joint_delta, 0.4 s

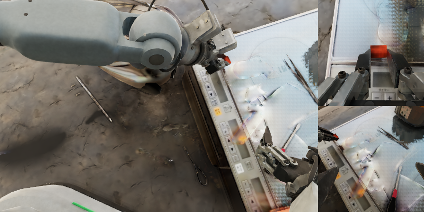R joints -42 -16 -41 141 84 10 33, 352 -320 382, 75 6 -66, 9 -100 0, 101. L joints 3 -74 62 -80 -80 34 -23, 526 -161 233, 40 -47 -79, -76 -65 0, 21. Camera 217 -133 864, 20 15 -97, 36 -93 -7

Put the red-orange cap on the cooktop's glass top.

R500500500500500500500501 L471449553597484455551479
